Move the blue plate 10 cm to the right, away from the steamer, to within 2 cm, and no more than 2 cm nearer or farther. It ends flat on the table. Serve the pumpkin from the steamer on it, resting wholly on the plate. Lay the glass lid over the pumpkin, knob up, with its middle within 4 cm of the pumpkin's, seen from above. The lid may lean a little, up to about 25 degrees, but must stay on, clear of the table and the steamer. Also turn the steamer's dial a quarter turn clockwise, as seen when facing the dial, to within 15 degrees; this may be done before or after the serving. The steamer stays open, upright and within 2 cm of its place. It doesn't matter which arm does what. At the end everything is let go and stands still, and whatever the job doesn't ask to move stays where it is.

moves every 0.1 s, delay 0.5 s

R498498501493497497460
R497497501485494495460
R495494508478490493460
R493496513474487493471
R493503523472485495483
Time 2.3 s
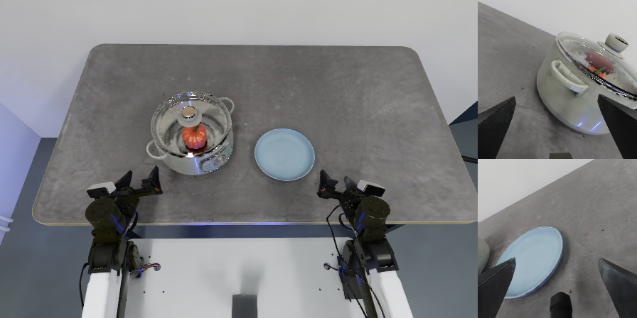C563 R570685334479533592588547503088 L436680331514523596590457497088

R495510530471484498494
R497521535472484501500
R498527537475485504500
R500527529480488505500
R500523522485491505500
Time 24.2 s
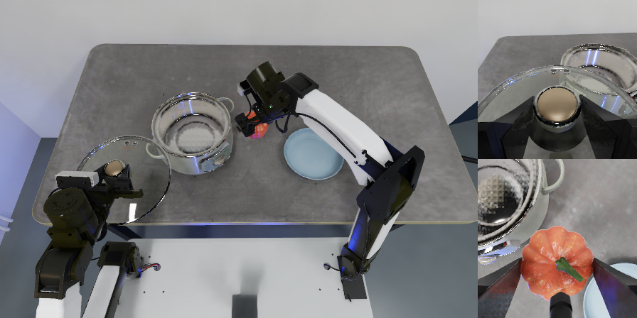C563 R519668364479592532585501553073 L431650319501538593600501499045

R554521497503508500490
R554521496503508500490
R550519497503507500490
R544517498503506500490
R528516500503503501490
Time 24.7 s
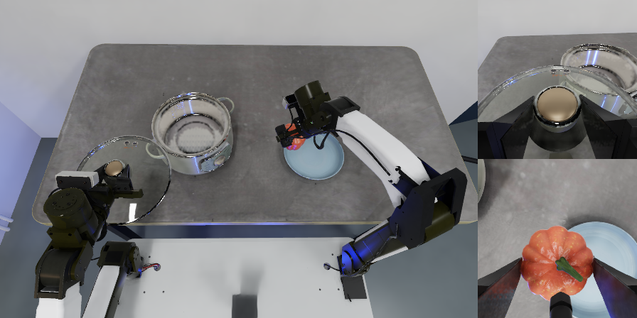C563 R547680361485592535592501538073 L431650319501538593600501499045

R516517501
R506515502
R504514502
R502510503
R501506503
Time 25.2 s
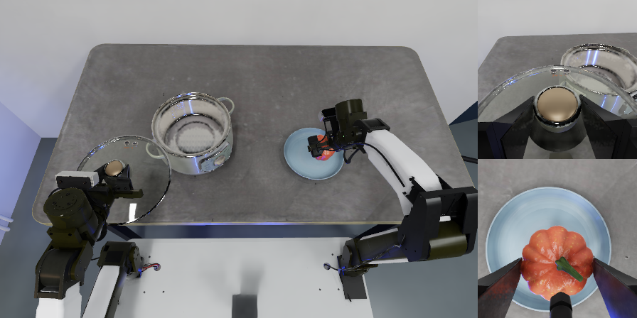C563 R568690359489592537596500527073 L431650319501538593600501499045

R500505503
R501505502
R500502502
hold
R500498501
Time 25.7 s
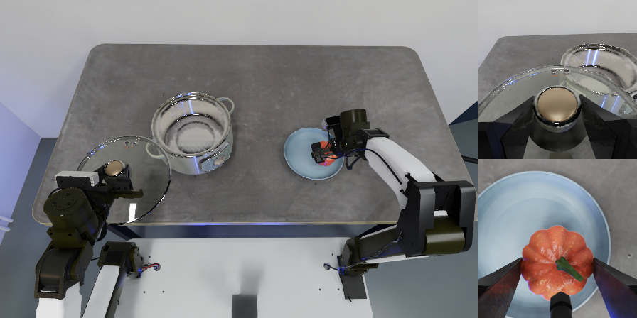C563 R572698359488592537596501527073 L431650319501538593600501499045

R500498501
hold
R500499500500500500516
R501499500500500500516
R500499500500500500513
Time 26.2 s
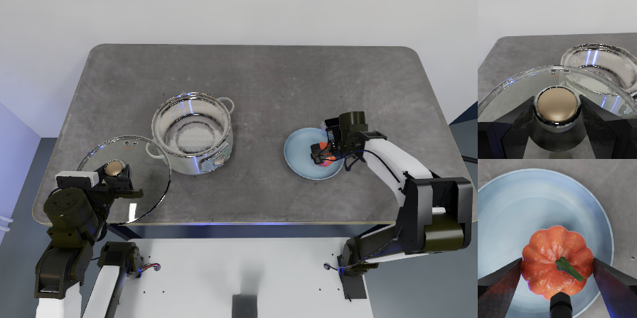C563 R571700359488592538596501527073 L431650319501538593600501499045

hold
hold
hold
hold
L516500505500506500490
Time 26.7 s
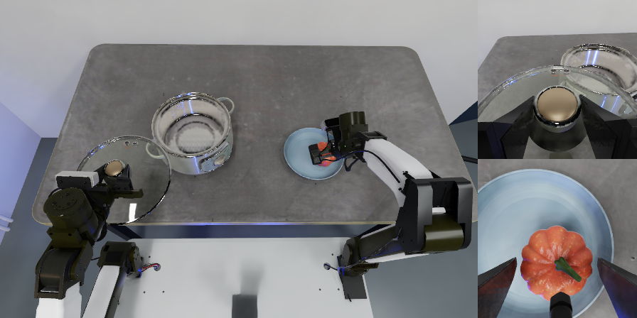C563 R572700359488592539596501527087 L431650319501538593600501499045

L533501509500511500490
R502486494 L548502514500515500490
R504472488 L551504518500514500490
R507461483 L554505519500515500490
R510460480 L557503519501518500490
R524465482499501500500 L560502518501519500490
R538469487 L561502517501520500490
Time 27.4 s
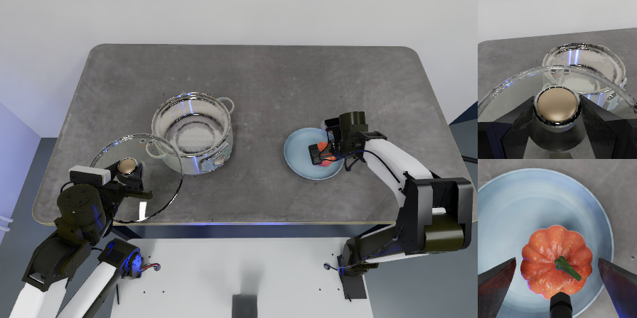C563 R572698359488592538596501527088 L444650321517538591598501481045

R548473491500501500500 L562501516501519499490
R550474494501500500500 L562498516502519498490
R550476495501499500500 L562495517503516498490
R550476496502499501500 L563495517502515498490
R541481496 L562496517502512498490
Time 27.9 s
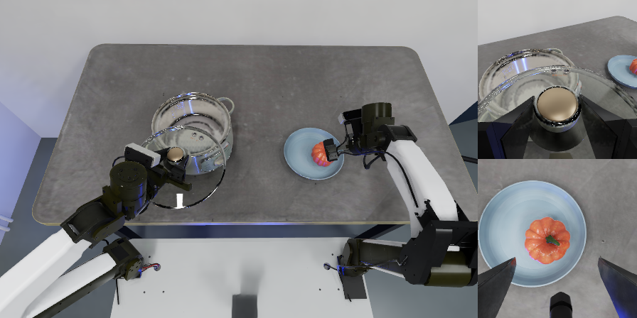C563 R582679353489591541597501524088 L471654331542541581589501454045

R532484496501499501500 L562498516502511497490
R515492498 L562499516502509497490
R504497499 L562499516501509497490
R497500499 L562498516501508497490
L561499516501507498490
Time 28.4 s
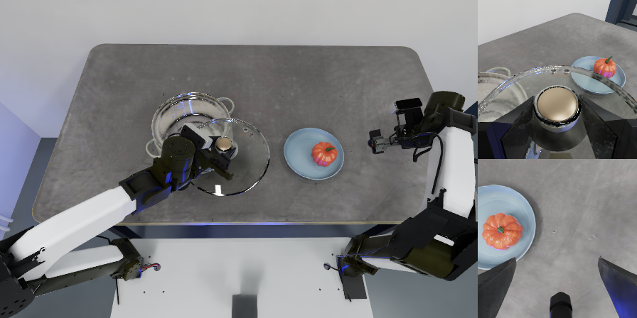C563 R607667352491589544598500521088 L500656341561541568574500433045

L561503515501507498490
L560506515500507497490
L558516514499506496490
L556524514499505494490
L551534512499504493490
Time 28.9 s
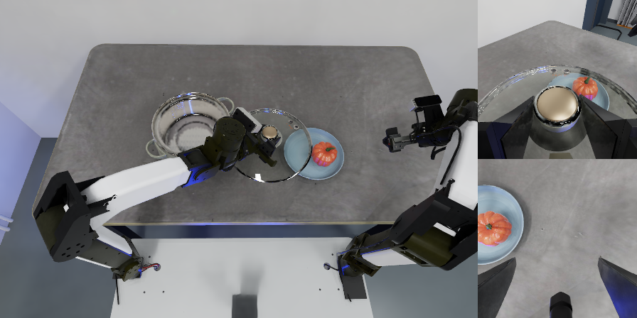C563 R611665352490589544598500521088 L526656350570538560565498424045

L547538511498503492490
L537535508498502492490
L529529506499502493490
L518524504500501495490
L511523502501501497490
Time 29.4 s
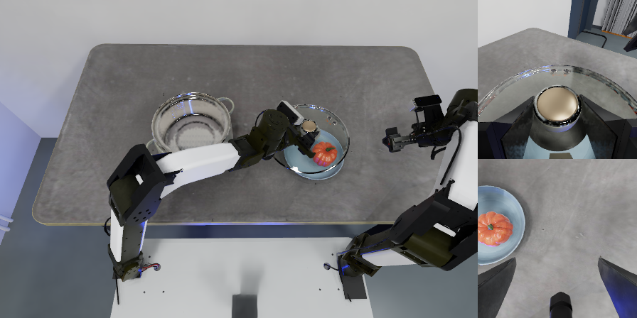C563 R610665352489589544598501522088 L556666360578533553558494419045

L505514500
L503505499
L502498498
L502498498
L502499498
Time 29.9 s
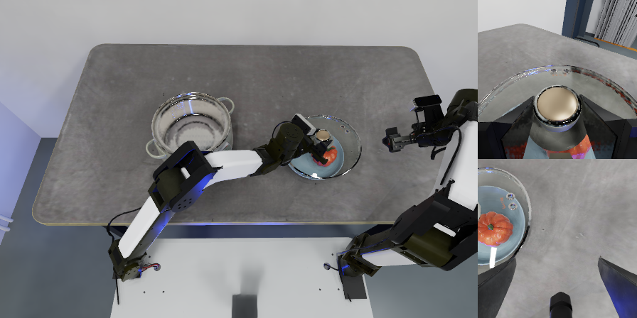C563 R610665352489589544598501522088 L567683364581528551556488418045

L502500498
L501500498
hold
hold
hold
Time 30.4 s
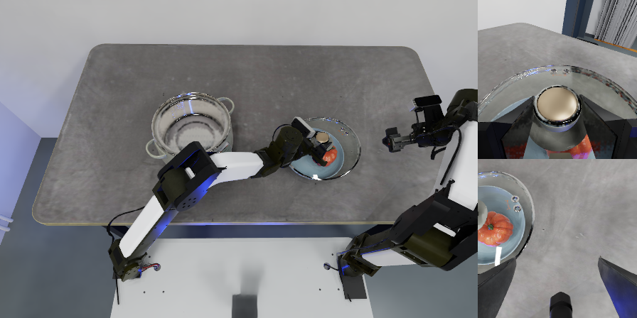C563 R610665352489589544598501522088 L568684364581528551556488418045

hold
L499503498
L499505495
L498505495
L499505496
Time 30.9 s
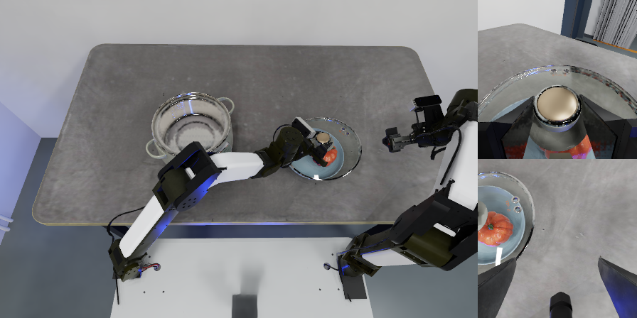C563 R610665352489589544598501522088 L568684363582527551555488417045

L498505499
L498505501
L498507501
L499509501
L498511501
L498511501
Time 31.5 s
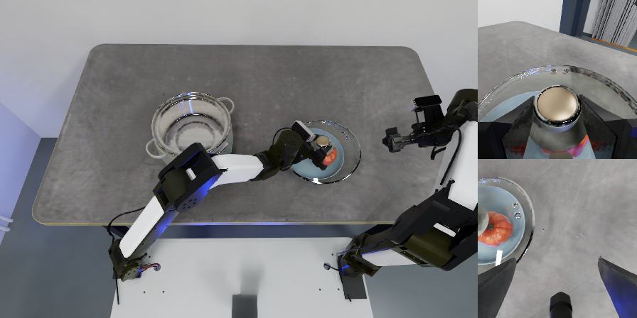C563 R610665352489589544598501522088 L568686361582527550554488417045

L498513501
L498515501498499502490
L498518500498500503490
L497519500497500503490
L497521500497500504490
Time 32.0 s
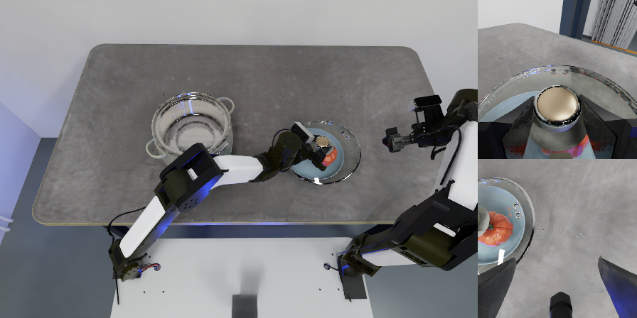C563 R610665352489589544598501522088 L568686361583525550554488417045

L497523499497500504490
L497525498496500504490
L497525498496500505490
L496525498496500506490
L496525498495500506490
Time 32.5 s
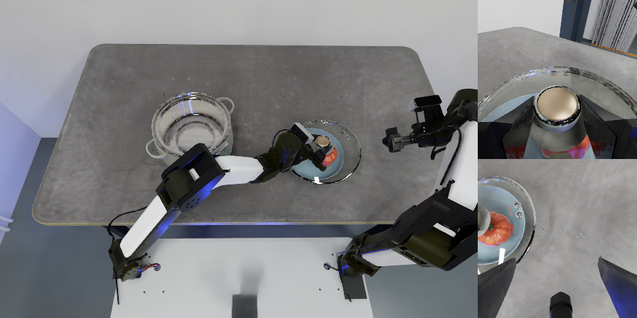C563 R610665352489589544598501522088 L568686362583523551554489417045

L495525499495500506490
L496525498495500506490
L496525498495500506490
L496524498496500506490
L500500500500500500490
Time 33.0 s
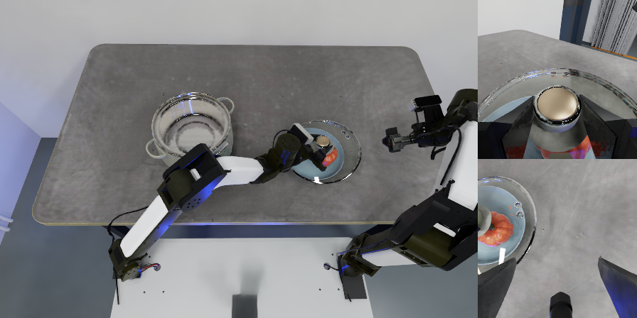C563 R610665352489589544598501522088 L569686362583521551554489417045

L500500500
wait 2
L500501500500500500536
L500501500500500500536
L499501500500500501530
L499498501501499500510
L499497501
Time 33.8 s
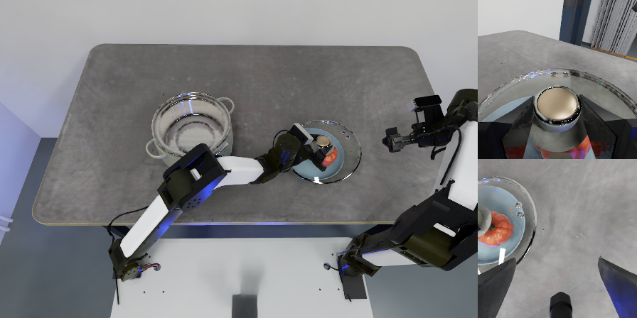C563 R610665352489589544598501522088 L569686362583520551554489417045

L500496501
L500496501
L493488498501500500509
L487479494501500500509
L483472491501500501505
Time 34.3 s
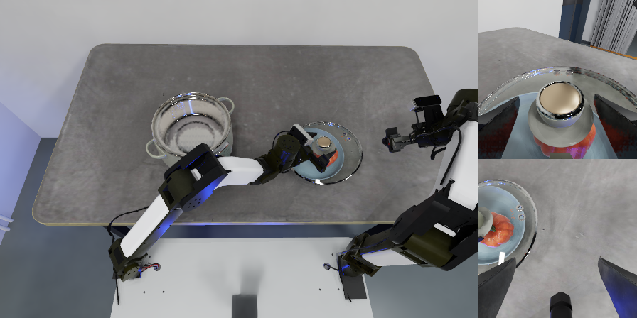C563 R610665352489589544598501522088 L569688362584522551554488416079

L481474490500500503500
L475475486499501509500
L469473483499502513500
L466471481499502515500
L465474481499502516500
L470482483499502515500
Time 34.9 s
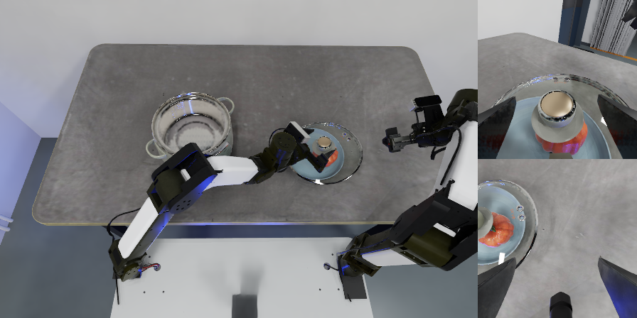C563 R610665352489589544598501522088 L564680359584521551554489416087

L476487486499502512500
L486497492499501508500
L494500497499500504500
hold
hold
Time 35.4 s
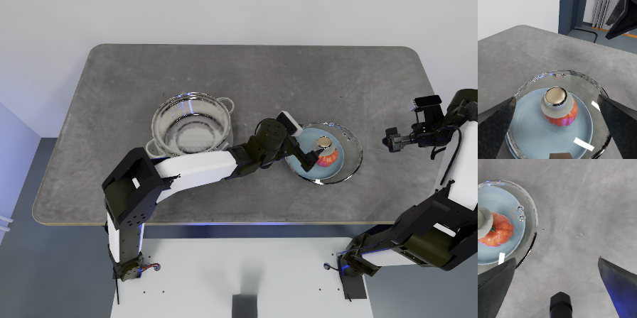C563 R610665352489589544598501522088 L549663350579538548552498415087

L500498500
L500498500
L500498500
hold
hold
